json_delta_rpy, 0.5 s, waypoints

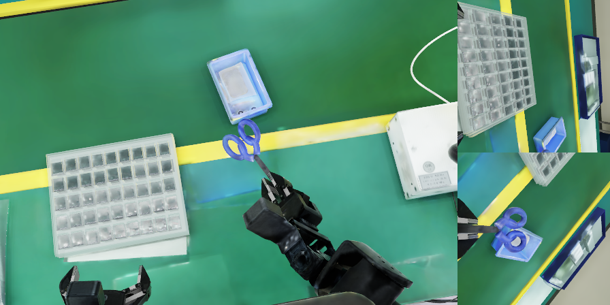R 363 -84 155, 83 15 -54, 45 -76 47, 10. L 265 227 164, 82 -12 -56, -16 -99 -2, 107. Camera 149 36 1118, 28 -5 -96, -17 -99 0

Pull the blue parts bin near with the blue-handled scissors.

{"right": {"position": {"x": -122.7, "y": 4.1, "z": -102.0}, "rotation": {"roll": 27.4, "pitch": 1.3, "yaw": -20.1}, "grip": 0.00}}
